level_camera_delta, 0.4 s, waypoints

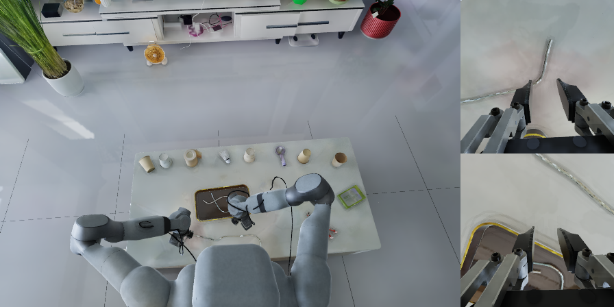R 61 1421 293, 0 100 0, -80 0 -60, 30. L -217 1428 220, -2 100 -1, -93 -1 38, 29. Camera 1477, 1 90 44, 100 -1 0

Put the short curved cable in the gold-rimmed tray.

R609513416500498501501 L496507491501527498501
